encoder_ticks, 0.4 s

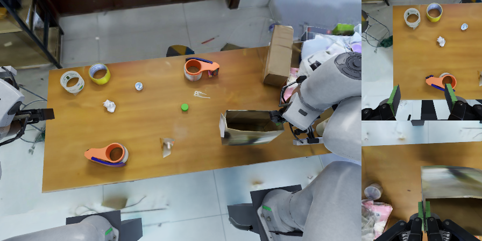R joints 53 -73 -52 -166 -49 101 -137, 279 -339 224, 1 3 -100, 1 100 3, 4. L joints 4 -62 1 -163 0 124 5, 339 379 369, 41 2 -91, 2 -100 -1, 77. Camera 69 22 956, 33 -5 -94, -14 -99 0
2656,1220,1454,157,1485,3192,494,4,2094,1340,2064,191,2047,3464,2103,77

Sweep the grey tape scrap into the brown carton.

2917,1373,1522,162,1564,3333,729,0,2010,1472,1891,166,1934,3501,1904,58
